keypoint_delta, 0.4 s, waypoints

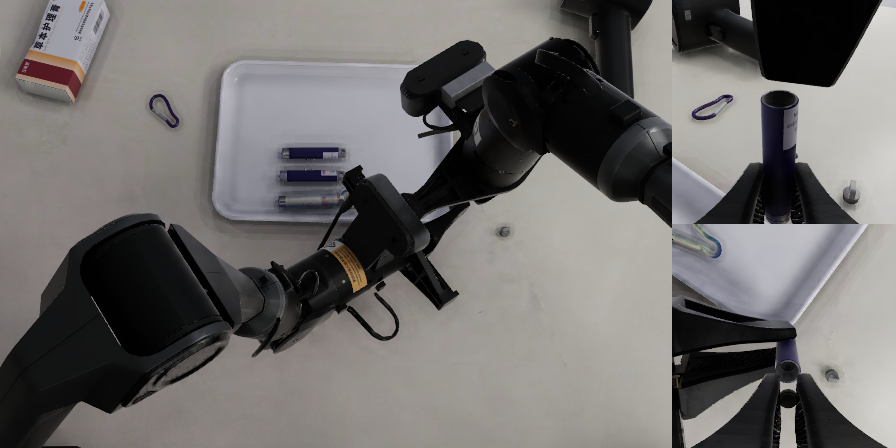R 140 733 298, -6 99 10, 83 0 55, 7. L 129 798 298, 80 23 56, 57 0 -82, 12. Camera 856, 1 94 33, 100 -1 0

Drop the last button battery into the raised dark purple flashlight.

R498507505502499504494499498 L500500500497500503502500496
